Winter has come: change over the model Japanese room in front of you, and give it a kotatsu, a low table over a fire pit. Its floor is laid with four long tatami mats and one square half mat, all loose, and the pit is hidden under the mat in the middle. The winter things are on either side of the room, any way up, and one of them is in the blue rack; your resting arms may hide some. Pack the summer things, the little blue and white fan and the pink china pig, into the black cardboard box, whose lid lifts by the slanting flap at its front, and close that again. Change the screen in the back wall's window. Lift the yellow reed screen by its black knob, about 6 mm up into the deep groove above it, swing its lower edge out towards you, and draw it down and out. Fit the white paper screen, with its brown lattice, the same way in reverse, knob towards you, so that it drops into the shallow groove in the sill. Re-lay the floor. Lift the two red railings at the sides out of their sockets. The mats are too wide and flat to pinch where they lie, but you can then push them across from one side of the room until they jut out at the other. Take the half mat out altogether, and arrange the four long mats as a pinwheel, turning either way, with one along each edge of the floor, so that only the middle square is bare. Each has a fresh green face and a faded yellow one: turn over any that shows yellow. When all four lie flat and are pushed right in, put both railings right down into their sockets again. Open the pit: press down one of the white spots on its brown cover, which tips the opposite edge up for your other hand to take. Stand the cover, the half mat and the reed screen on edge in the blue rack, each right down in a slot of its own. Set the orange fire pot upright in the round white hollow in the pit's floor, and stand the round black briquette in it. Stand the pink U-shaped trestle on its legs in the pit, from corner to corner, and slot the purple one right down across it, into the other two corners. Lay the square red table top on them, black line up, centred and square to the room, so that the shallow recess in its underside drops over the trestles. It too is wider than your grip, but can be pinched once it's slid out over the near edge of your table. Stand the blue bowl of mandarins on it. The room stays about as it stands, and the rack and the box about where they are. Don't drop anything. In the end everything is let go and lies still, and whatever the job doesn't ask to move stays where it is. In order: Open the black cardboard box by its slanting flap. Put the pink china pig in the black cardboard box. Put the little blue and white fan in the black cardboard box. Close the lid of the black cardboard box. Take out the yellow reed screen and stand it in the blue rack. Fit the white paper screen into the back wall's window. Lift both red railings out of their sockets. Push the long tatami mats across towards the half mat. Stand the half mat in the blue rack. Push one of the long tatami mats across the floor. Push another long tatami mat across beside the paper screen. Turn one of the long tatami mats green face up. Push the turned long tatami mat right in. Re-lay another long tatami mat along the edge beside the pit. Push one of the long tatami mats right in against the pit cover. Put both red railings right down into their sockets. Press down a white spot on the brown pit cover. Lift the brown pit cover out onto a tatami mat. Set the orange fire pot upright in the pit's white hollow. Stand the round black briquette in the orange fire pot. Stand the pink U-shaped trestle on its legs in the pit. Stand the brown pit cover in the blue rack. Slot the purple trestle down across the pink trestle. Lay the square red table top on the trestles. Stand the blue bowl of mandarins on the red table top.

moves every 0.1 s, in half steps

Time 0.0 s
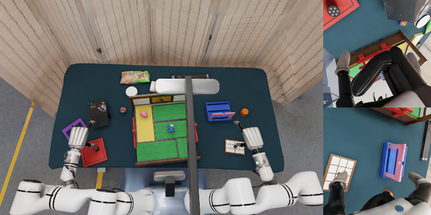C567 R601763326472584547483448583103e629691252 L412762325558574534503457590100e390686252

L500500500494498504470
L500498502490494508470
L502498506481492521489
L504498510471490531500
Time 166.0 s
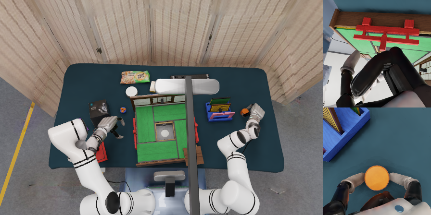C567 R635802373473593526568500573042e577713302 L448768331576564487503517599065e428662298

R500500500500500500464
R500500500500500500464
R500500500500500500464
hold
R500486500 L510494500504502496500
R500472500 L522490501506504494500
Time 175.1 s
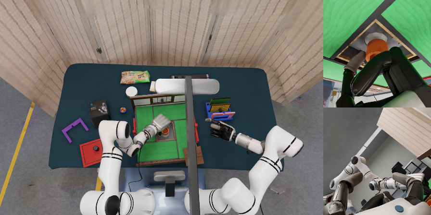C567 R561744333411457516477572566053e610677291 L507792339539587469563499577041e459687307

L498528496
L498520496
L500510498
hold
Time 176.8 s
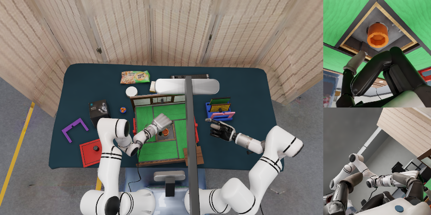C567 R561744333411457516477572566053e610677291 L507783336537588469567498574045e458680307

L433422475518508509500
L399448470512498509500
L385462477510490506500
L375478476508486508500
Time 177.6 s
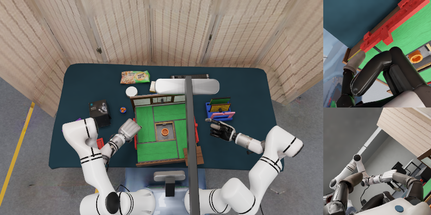C567 R561744333411457516477572566053e610677291 L464771326527595484561497580045e433672303

L375504476506484510500
L375510476506484510500
L375512474503486512500
L375518474503486514500
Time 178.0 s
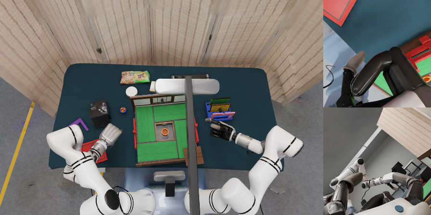C567 R561744333411457516477572566053e610677291 L439773321521597489552499585045e420676297

L377524475505486514500
L381534471507488516500
L385544467507488518500e444550453
L431566467509496522500e460578458
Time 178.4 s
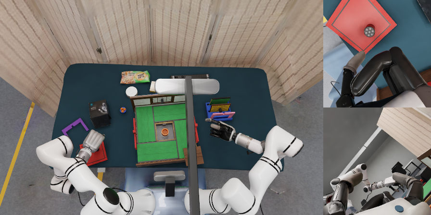C567 R561744333411457516477572566053e610677291 L412781315505600497545500589045e409686289

L477582471513506527500
L501566484508504510500
L494542498
L492516506
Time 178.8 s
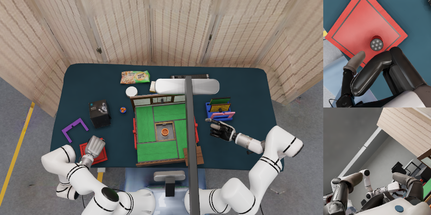C567 R561744333411457516477572566053e610677291 L410792313497600502547500588045e407699285

L498506500
hold
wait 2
L498506502
L494512504
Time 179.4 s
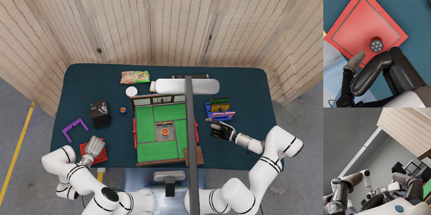C567 R561744333411457516477572566053e610677291 L410793313497600502547500588045e407700284

L488524505
L484532509
L486526505
L490518504
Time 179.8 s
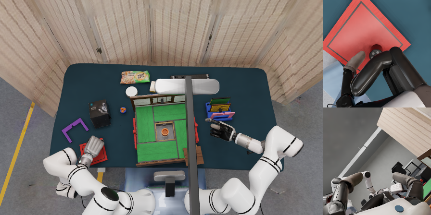C567 R561744333411457516477572566053e610677291 L407798315497600502547500588045e407704283

L496510502
hold
hold
hold
hold
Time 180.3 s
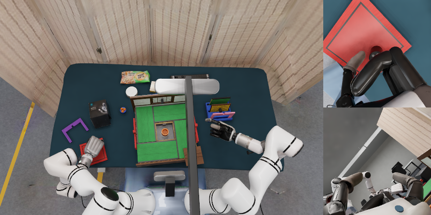C567 R561744333411457516477572566053e610677291 L407799315497600502547500588045e407704282

L500500500500500502460
L500500500500500502460
L502500500500500500475
L502500500500502500479
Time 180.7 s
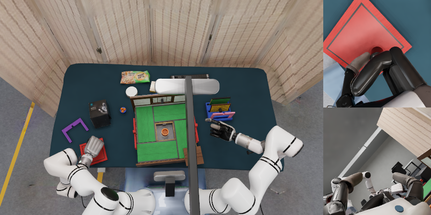C567 R561744333411457516477572566053e610677291 L407799315497600502547500588026e407704282

L502500500500502500479
L500500500500500500479
L498486500
L498474500
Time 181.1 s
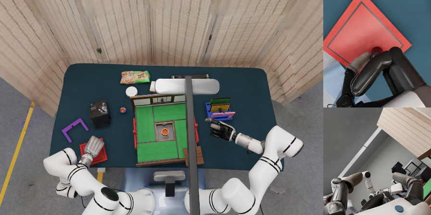C567 R561744333411457516477572566054e610677291 L407798315497600501547500588026e407703284

L528450501498502504490
L558434499496502506490
L590434508498506502490
L602442510498508500490
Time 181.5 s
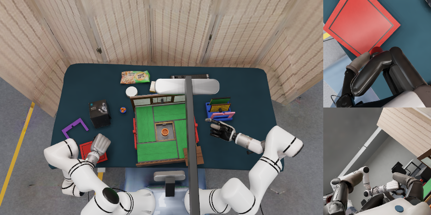C567 R561744333411457516477572566054e610677291 L420786314493600499550505587026e411694291

L613448517500512496490
L613452523502518494490
L613456525504522490490
L615458529507524488490e535472524
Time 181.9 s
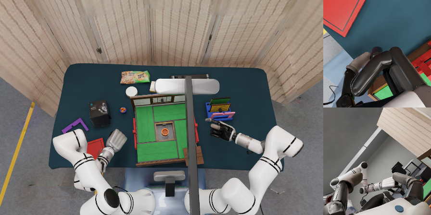C567 R561744333411457516477572566054e610677291 L444777319498600501561501579026e420688298

L617464531509526488490e535476522
L617468531509526488490
L617474531506526490490
L619478533506526490490
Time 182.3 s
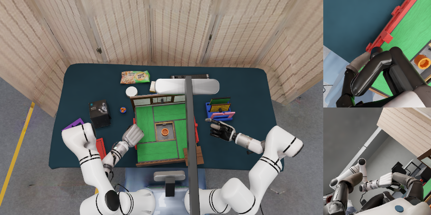C567 R561744333411457516477572566054e610677291 L468771325506600506574492566026e430684303

L621488535506522494490
L618496537506518498490
L620508537500512504490
L618516539498508510490
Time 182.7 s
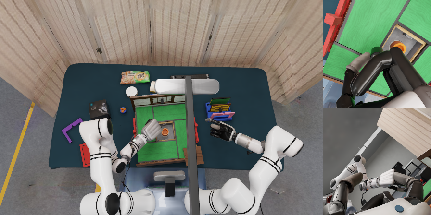C567 R561744333411457516477572566054e610677291 L492772333505600506581492558026e446681306

L609530535495502512490
L597542532491498514490e588500498
L557540517494498510490
L522530505
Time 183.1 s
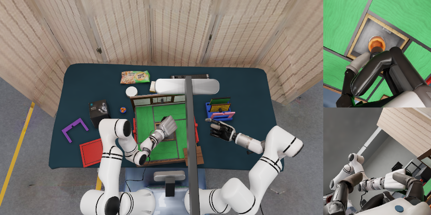C567 R561744333411457516477572566054e610677291 L507779338498600503581500558026e460681307

L500520500
L498508500
hold
hold
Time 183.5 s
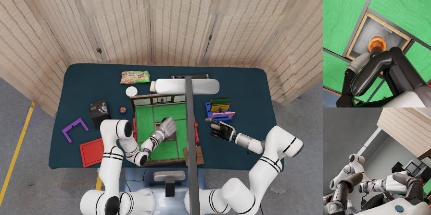C567 R561744333411457516477572566054e610677291 L507781338498600502581500558026e461683307

L498498504
L498498504
L498498504
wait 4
L500510500
L500520500
